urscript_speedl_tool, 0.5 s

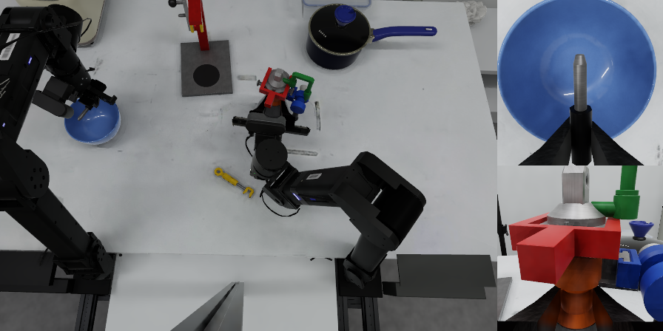R 68 655 382, 16 -2 99, 99 0 -16, 26. L -355 671 378, -8 100 -1, -88 -6 47, 14. Camera 769, 1 95 31, 100 -1 0

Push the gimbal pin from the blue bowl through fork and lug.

speedl(in_tool([-0.002, -0.173, -0.002, 0.48, 0.00, 0.01]), a=5) # right
rq_move(255) # right
speedl(in_tool([-0.058, -0.003, -0.025, -0.15, -0.08, 1.16]), a=5) # left
rq_move(255) # left
